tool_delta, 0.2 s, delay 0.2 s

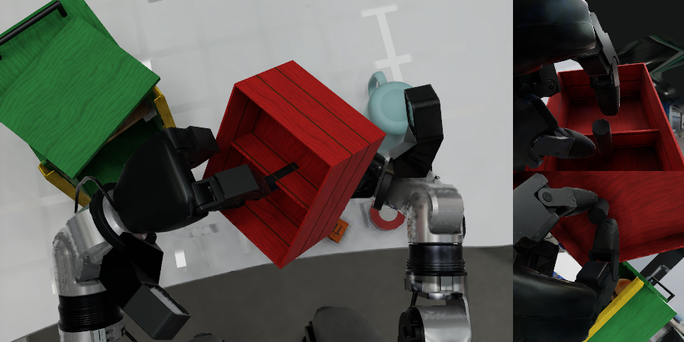R 50 717 181, -56 -75 -35, -70 20 69, 17, tips -8 75 127, -4 100 126, -47 46 60. L -8 667 143, 77 57 27, -57 81 -9, 30, tips 1 -64 128, 1 -102 134, -43 -44 60. Camera 951, 0 97 24, 100 0 0

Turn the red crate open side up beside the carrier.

R500500500500500500483t500500500m500500500 L501501510500500500470t501496499i501503499
